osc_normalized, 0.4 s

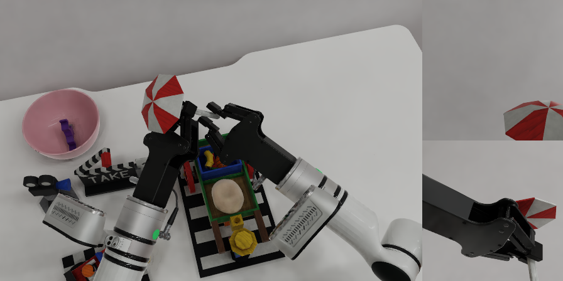R 426 -13 260, 77 62 16, 37 -64 67, 18. L 424 24 295, 78 -56 27, -61 -58 54, 8. Camera 111 68 804, 45 -11 -89, -25 -97 0

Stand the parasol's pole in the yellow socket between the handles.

[-0.050, -0.043, -0.006, 0.003, 0.000, -0.002, 0.33, 0.000, 0.000, 0.000, 0.000, 0.000, 0.000, 1.00]
